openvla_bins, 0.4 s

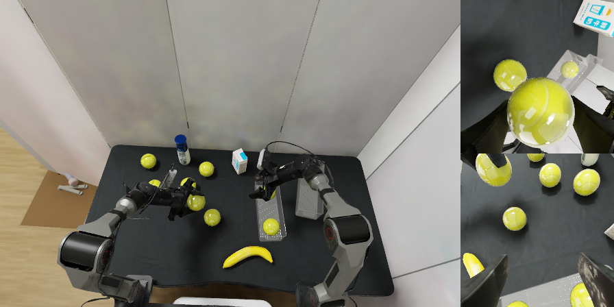R 89 124 982, -70 38 61, 23 -68 69, 74. L -125 177 971, 66 23 71, 47 -87 -15, 64. Camera 1060, 2 -55 -83

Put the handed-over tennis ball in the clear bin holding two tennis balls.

103 132 108 113 107 154 189 155 120 115 144 151 122 124
